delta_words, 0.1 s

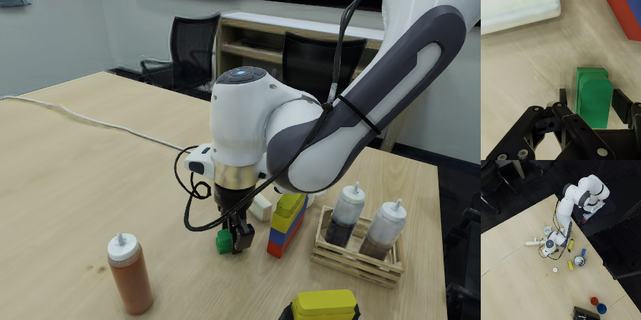R 7 465 385, 0 100 0, 36 0 -93, 55. Camera 485, 3 57 82, 100 -5 0

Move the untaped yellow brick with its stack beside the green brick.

R right 2 up 27 near 2 tipaway 0 close 1
